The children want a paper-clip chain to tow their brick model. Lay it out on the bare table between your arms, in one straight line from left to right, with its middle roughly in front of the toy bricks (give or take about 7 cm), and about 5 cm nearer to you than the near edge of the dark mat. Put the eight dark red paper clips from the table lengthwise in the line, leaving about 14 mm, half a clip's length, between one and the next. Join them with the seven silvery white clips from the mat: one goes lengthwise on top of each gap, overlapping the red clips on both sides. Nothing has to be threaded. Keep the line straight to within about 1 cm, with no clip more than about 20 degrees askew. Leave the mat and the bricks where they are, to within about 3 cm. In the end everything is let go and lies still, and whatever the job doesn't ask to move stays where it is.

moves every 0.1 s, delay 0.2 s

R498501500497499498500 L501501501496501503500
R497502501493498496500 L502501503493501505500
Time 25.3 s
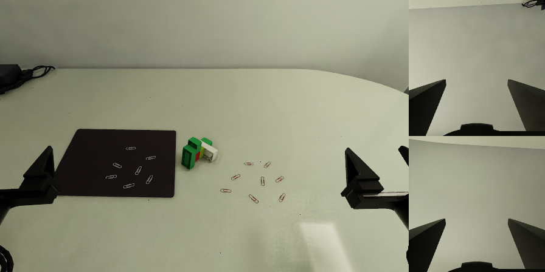C546 R573566305500503600400505500088 L422567307491498600401493491088

R493504502489495494495 L503501506488502507495
R491505502486494493495 L504503509485503509495
R488507503485494492492 L506505512484504510491
R485507503486493491494 L508508514484506510492
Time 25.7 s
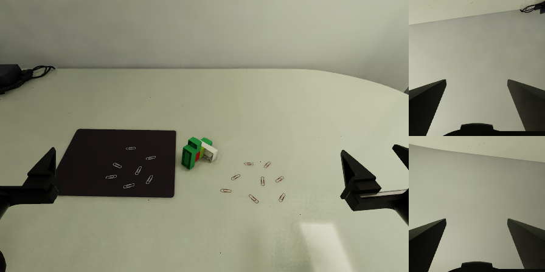C546 R571567305495516599401512493084 L423568308492511599402482494086

R483510503486492491491 L509511516483506510489
R483512504486492491494 L508512516483506510492
R482514504486492491491 L509513516483507510490
R482514504486492491494 L508513517484507509492
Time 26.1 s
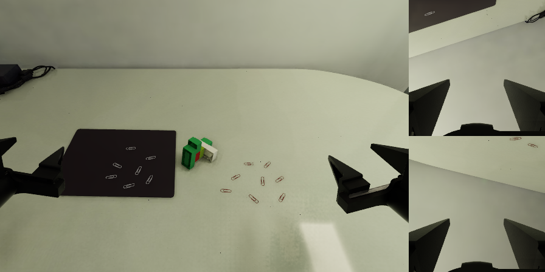C546 R564570307487534593405522479074 L426571313497531595406467507075

R482515503486491490491 L509514517484507509490
R483515503487491490493 L509515517484508509492
R483516503487491490491 L509515517484509510490
R483517504487491490494 L509516517484509509492
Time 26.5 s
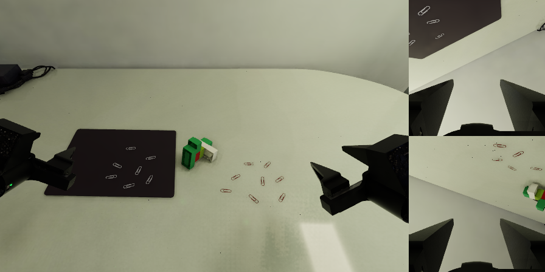C546 R556576308481552583412528463062 L429576319499550587413457524064

R483517504487490490491 L510516517484510508489
R483517503487490489493 L510517517484511508492
R482517503487489490491 L509517517485511508490
R482518503487489490494 L509517517485511508492
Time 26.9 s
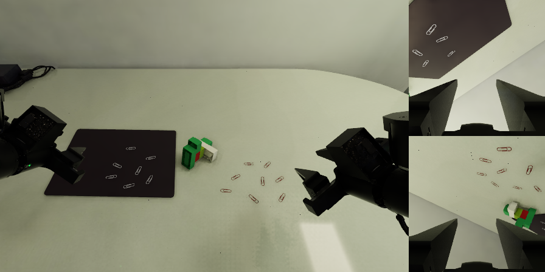C546 R549582309479568570422532446051 L431582324502567575424453545053

R482519504487489490491 L510518517485511508489
R482519503487488490493 L510518518485512507492
R482519503488488490491 L510519517485512507490
R482519503488488490494 L509519517485512507492
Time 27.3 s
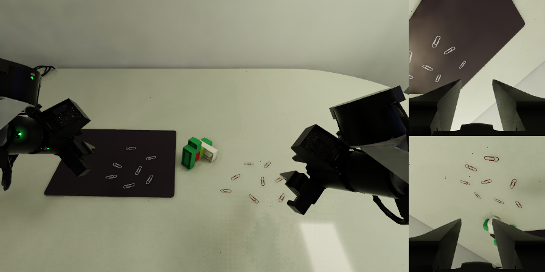C546 R542589310479581554437531429040 L434588330504580559439455565042

R482520503488488491491 L510519517485513506489
R482520503488488491493 L510520518485513506492
R482520503488487490500 L510521518486513505495
R481520503488487490500 L510521518486513505500
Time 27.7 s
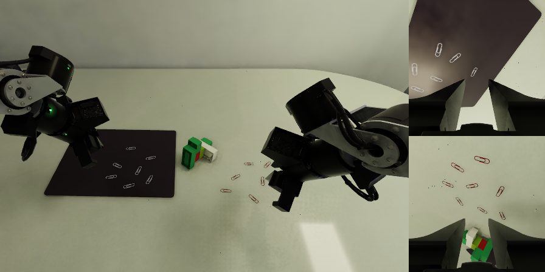C546 R535596311482591537454526415029 L437595335504591541456464582030

R482520504488488491500 L510521517485513504500
R484519503489489492500 L509519516487512504500
R489513503492492495500 L507515513491508502500
R490511502493493495500 L506512511492507502500
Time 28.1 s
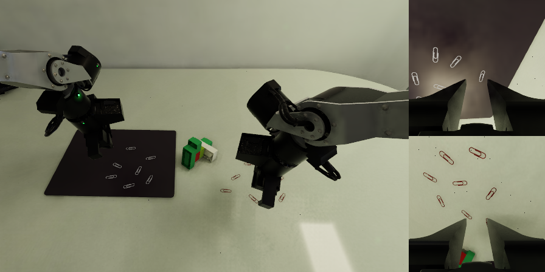C546 R528603312489597520473516405029 L440602340503597523474479594030

R492510501494493495500 L506511509492507502500
R492510501494494495500 L506510509493507501500
R495508501495495496500 L505509507494506501500
R496506501497496497500 L504507505496504500500
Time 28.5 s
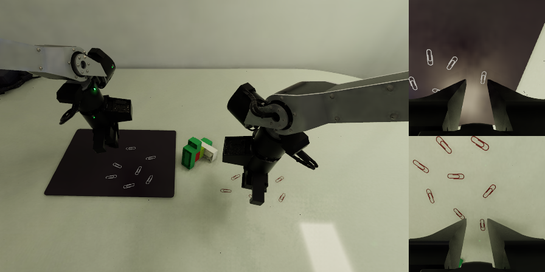C546 R525606313493599511483510402029 L441605343502599512484488598030

R496506500496496497500 L504507505496505501500
R496507499494494496500 L504507505494506501500
R496507500493493495500 L504508506493507501500
R496506500495494496500 L504507505494506501500
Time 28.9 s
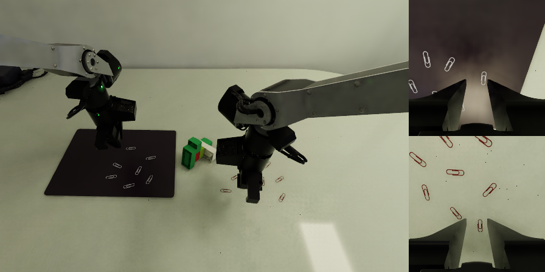C546 R523608313496600505490505401029 L442607344501600505491495599030

R497504501497497498500 L503505504497503500500
R499502500 L503503502
L502502501
R501502499 L502502501
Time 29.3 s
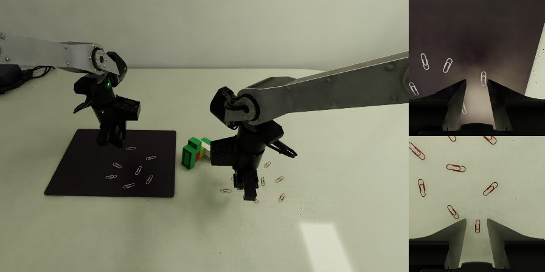C546 R522610314499600501495501400029 L442608345501600500496500600030

R501502498 L502502501
R501502498 L502502501
R501502499
hold
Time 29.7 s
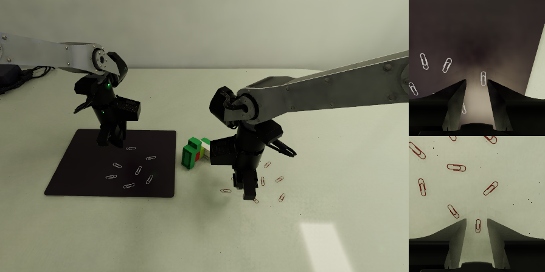C546 R522610314499600500495500400029 L443608345501600500496500600030

hold
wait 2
R495503499 L503504503
R489506499 L507509506
R485510499 L507516506
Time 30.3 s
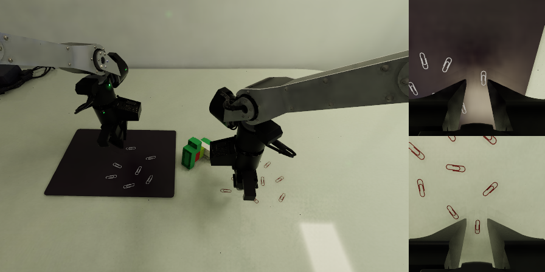C546 R522610313500600500495500400029 L443609346501600500496500600030

R486510501501501500500 L505518503
R489508501 L502514501
R493507502 L501509500
R495508502 L500507499
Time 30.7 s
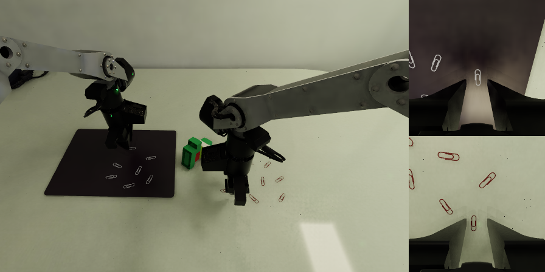C546 R517614312501600499495499400029 L445614348501600501497499600030

R496508502 L499506498
R497505501 L499504498
R498505501 L500504498
R499506502 L500504498
